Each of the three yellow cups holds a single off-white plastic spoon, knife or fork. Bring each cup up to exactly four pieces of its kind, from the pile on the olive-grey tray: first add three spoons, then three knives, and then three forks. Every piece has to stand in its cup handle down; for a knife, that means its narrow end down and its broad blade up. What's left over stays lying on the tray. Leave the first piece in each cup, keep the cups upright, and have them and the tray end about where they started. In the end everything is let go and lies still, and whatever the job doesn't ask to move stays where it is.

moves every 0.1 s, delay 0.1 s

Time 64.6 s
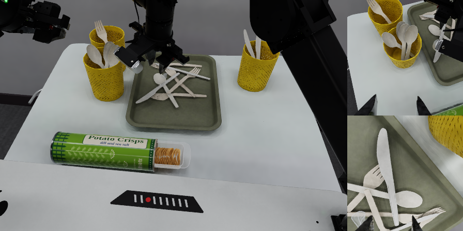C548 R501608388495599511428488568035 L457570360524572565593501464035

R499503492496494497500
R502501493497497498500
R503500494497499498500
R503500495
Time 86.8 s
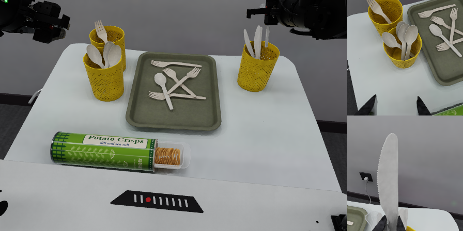C548 R567575404488539591599499514010 L457570360524572565593501464035

R500536505493499501491
R499533504493499500491
R499528503494499500491
R498524504496499499491
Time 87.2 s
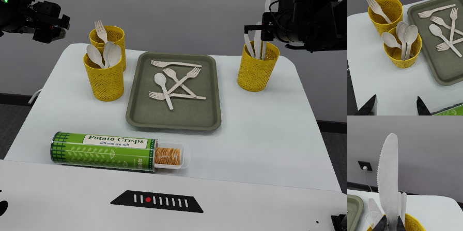C548 R568587405488547588599501514010 L457570360524572565593501464035

R498521504496499499491
R499516504
R499512503498499500491
R499511503
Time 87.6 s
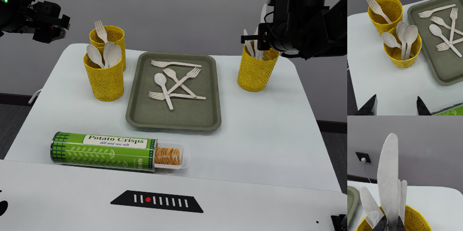C548 R567594405488551585599501514010 L457570360524572565593501464035

R499509503498499500491
R499509502
R499509502498499500491
R499511502
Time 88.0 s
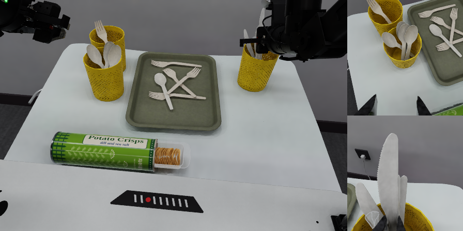C548 R567597406488553584599501514010 L457570360524572565593501464035

R499510502498500500491
R499506502
R499503502
R499503501
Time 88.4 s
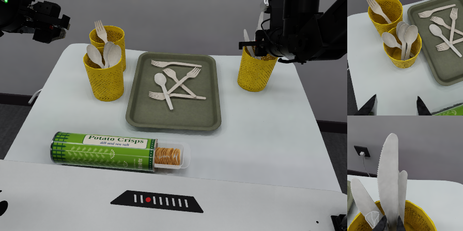C548 R567599406488554583599501513010 L457570360524572565593501464035

R499504501
R499504501
R499503500
hold
hold
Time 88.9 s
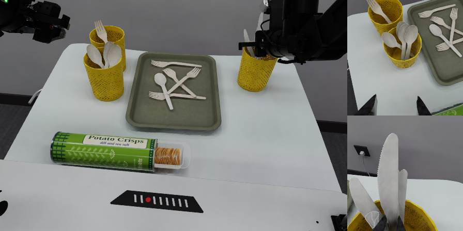C548 R567600406488555583599501513010 L457570360524572565593501464035

hold
R499501500500499500522 L505504506497496498500
R500500501500499500522 L511508512495491495500
R500500501500500500516 L516511518494486491500
L517512521494484489500
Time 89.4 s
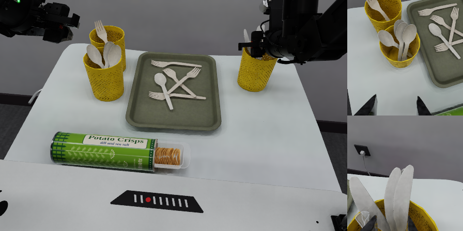C548 R567600406488555583599501514029 L460573362523575562595496470035

L518512523494482489500
L519512523494482489500
L519512523494482489500
L518512523494481489500
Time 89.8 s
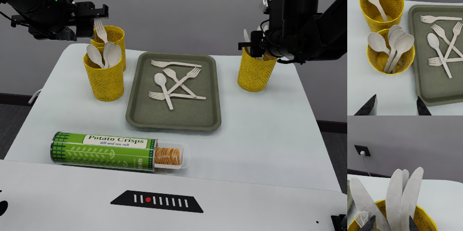C548 R567600406488555583599501514030 L468579369519579559598482491035

R501491494499500499500 L518512523494481489500
R502483487498500499500 L518513522494481489500
R503474480496500499500 L516512520495483491500
R504473476494500499500 L514510517496485492500
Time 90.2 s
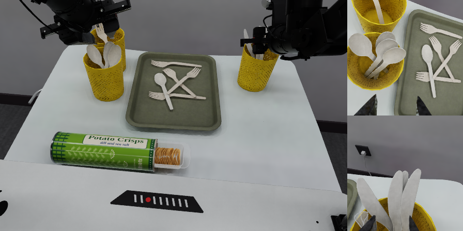C548 R568595404488556582599501514030 L475585377516582555594471515035

R504476476494500499500 L512508515496487493500
R504479474493500499500 L511508514496487494500
R504478472493500499500 L511509513496487494500
R504476470493500499500 L511509513496487495500
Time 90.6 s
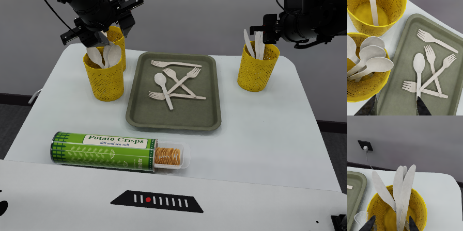C548 R569585395488561578599501514030 L480588383514583553588464532035

R503485480495500499500 L506506508498491497500
R503487478494500499500 L506507509497491497500
R504484473493500498500 L509509512496489495500
R504480472494500498500 L510510512496488495500
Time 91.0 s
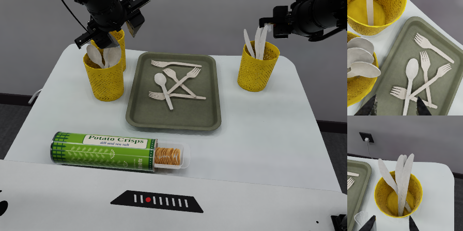C548 R570577386489566574599501514030 L484591387512585552581461544035

R505482472493500498500 L513512514495485494500
R505484470492500499500 L515513517494482494500
R504490480495500499500 L516516518494481493500
R502498491 L515516518494480493500
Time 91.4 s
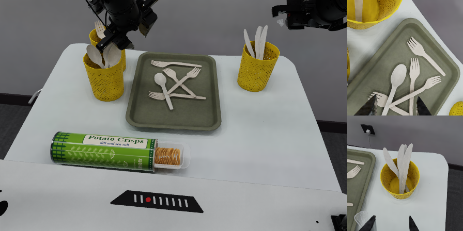C548 R571569377489571570599501514030 L491596394510587549568458561035

R500502497 L516516519494480493500
L516516518494480494500
L515516517494479494500
L514516517494479494500
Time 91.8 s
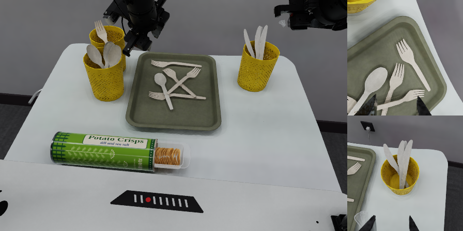C548 R571569376489572569599501514030 L499602402507589545547457577035

L514516517494479495500
L513514515495481496500
L507510508496487497500
L505508506497489498500
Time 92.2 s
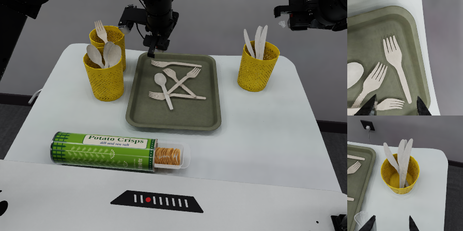C548 R571569375490572568599501514030 L506608409503591541524459588035

L505507507497489498500
L505508506497490499500
L503508503497492500500
L501504501498495500500
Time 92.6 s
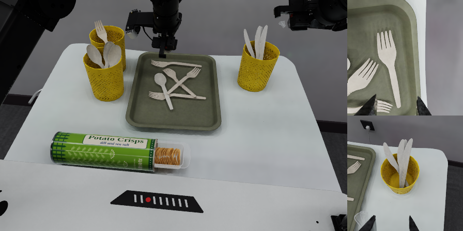C548 R571569375490572568599501514030 L509610413502592539512461591035

L500503501498496500500
L501503502498495500500
L501504502498495500500
L501505501498495500500
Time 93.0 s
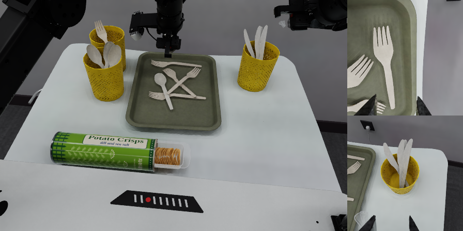C548 R571569375490572569599501514030 L511611415501592538506462592035

L501504502498495500500
L500503500498497501500
L497502497
L497500497
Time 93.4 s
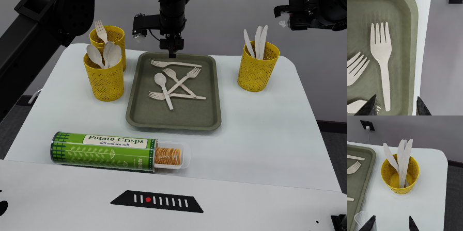C548 R571569375490572569599501514030 L512613416501593537501463593035

L497500498
L498500498
L498500498
L498500498
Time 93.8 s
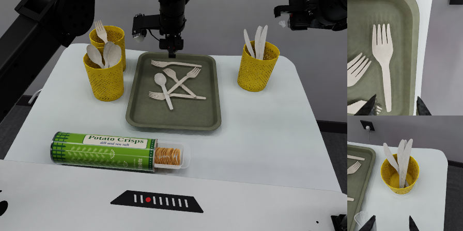C548 R571569375490572569599501514030 L511613415500593537501463593035

hold
hold
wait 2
L500507499498501497487
L500514499495502495487
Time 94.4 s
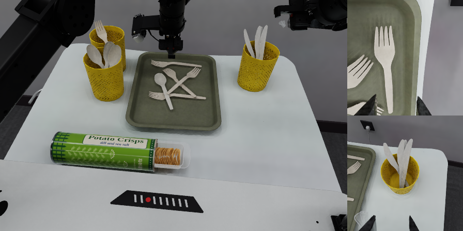C548 R571569375490572569599501514030 L511614415499593536502464593033

L503521501493503492493
L502527504493503492500
L502530504495502494500
L504525505497502496500
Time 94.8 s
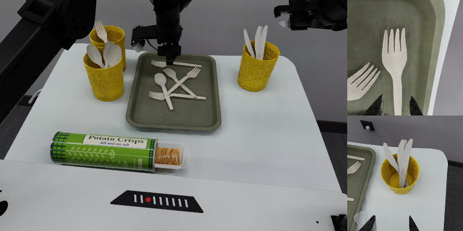C548 R571569375490572569599501514030 L511622414506596528501472596023

L505516507499502497500
L505512504
L503506502
L502504501
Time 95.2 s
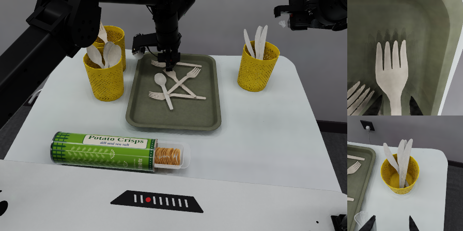C548 R571569375490572569599501514030 L512627416508596527501473596023

L501504500
L500504499
L500504499499501499477
L501504499499501499477
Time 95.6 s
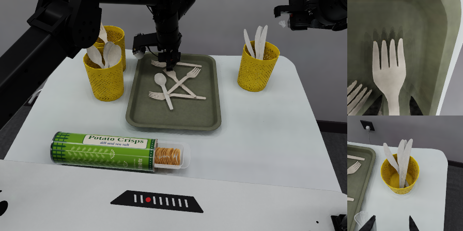C548 R571569375490572569599501514030 L512628417509596527501473596017

L501503499500501500490
L501503499500501500491
L500502499500500500491
L499502498499500500491
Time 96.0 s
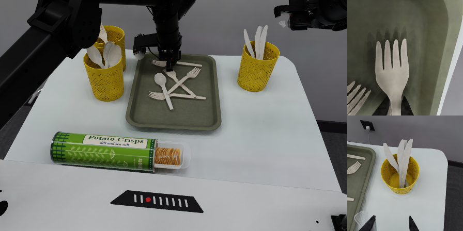C548 R571569375490572569599501514030 L513628417510596527501472596010

L499494498
L499485498
L497472498502504501491
L496461501506508502491
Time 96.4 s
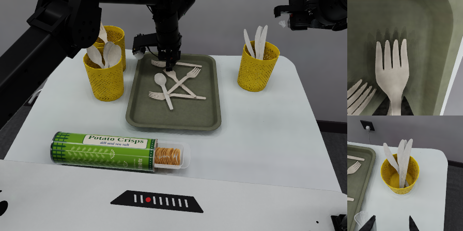C548 R571569375490572569599501514030 L512627415509596525503475597010

L495458504510513502491
L494462505512515503491
L493470505512515504491
L493472506511514504491
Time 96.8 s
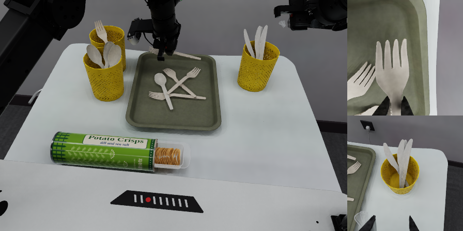C548 R571569375490572569599501514030 L510616414511595531519468593010

L494474507511512504491
L495476506510510503491
L497482506507506502491
L499486506505502501491
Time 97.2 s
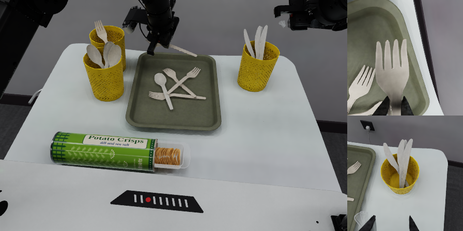C548 R571569375490572569599501514030 L508610414513592537534461586010

L499490505503500500491
L499490505503500500491
L500490505503500500491
L500490505503499500491
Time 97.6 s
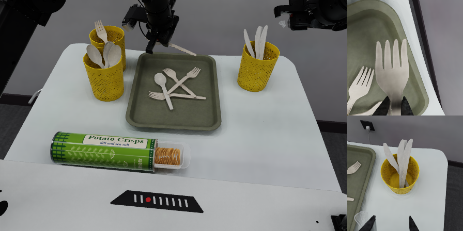C548 R571569375490572569599501514030 L508610415513592537535461585010

L500491504
L500494502
L500497501
hold
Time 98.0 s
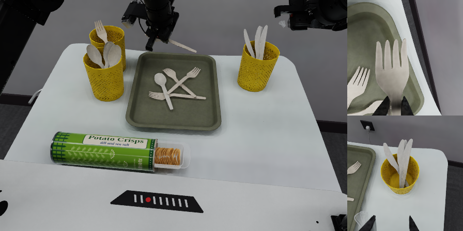C548 R571569375490572569599501514030 L507608416512591539535459584010

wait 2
L495495501503503503491
L491491501506506506491
L486487500510510510491
L483487500511512513491
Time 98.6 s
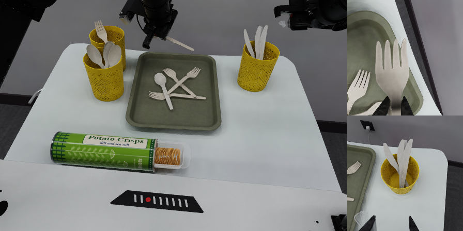C548 R571569375490572569599501514030 L505605416510589543540456581010

L481485501512513514491
L480485501512513515491
L480484501511513516491
L480484502511512517491
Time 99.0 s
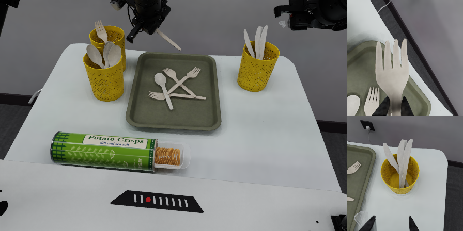C548 R571569375490572569599501514030 L498599416504583555559454566010

L479484501511512517491
L479484501510511517491
L478482501510511518491
L477482501510511519491
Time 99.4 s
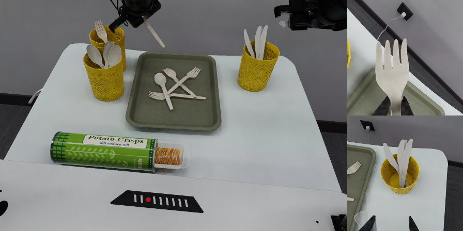C548 R571569375490572569599501514030 L491593416498576564574458553010

L477481501510510519491
L476481501509510519491
L475480501509509520491
L474478501509509520491
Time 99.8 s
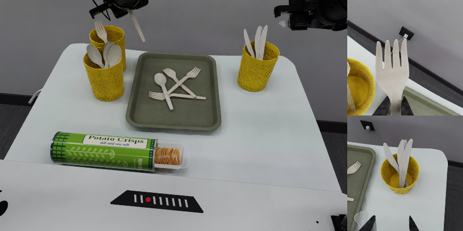C548 R571569375490572569599501514030 L481584416490565575589472536010

L475480500508508519491
L476481501507507518491
L480490501504506515491
L483497501502505513491
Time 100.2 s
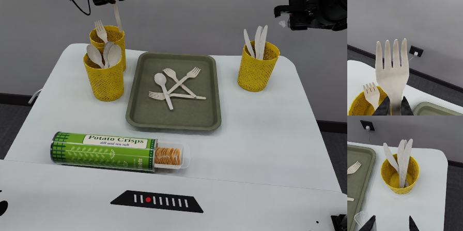C548 R571569375490572569599501514030 L471576416484554582596489526010

L488511501499504509491
L491520502497503506491
L496531503494502503491
L500542503491502500491
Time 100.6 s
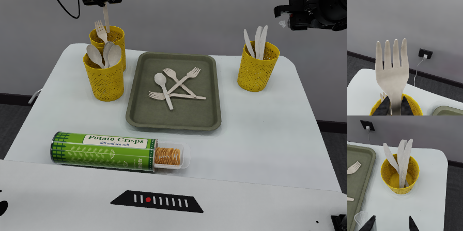C548 R571569375490572569599501514030 L466579417482553583597498523010

L502540502492502499491
L501533502493502498491
L501528502494501498491
L501525501495501498491
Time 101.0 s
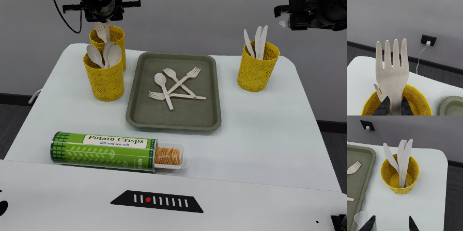C548 R571569375490572569599501514030 L466591417483561577598501521010

L502522501496501499491
L502517501497500499491
L502515501497500499491
L502513501497500499491
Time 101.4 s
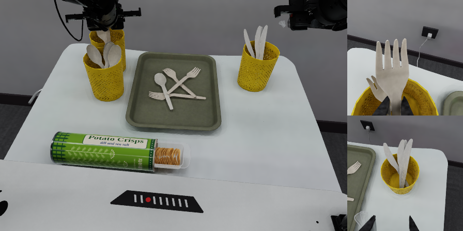C548 R571569375490572569599501514030 L466597418483564575598501521010

L501514501497501499491
L500515500497501499491
L500514500497501499491
L501513500
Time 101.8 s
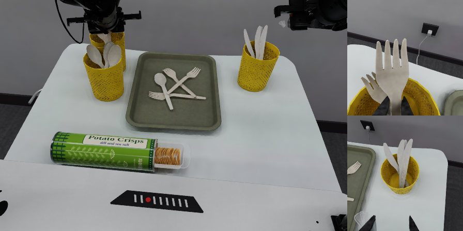C548 R571569375490572569599501514030 L466600418484566573598500521010

L502509500
L502506500
L501506500
L501505500
